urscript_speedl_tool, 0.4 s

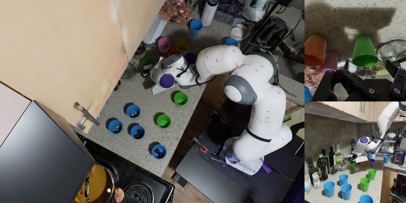R -5 1316 591, -21 81 54, -93 1 -37, 87. Camera 1424, 0 96 28, 100 0 0

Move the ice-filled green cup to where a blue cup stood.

speedl(in_tool([0.009, 0.000, 0.079, 0.00, 0.00, 0.00]), a=5)
rq_move(0)
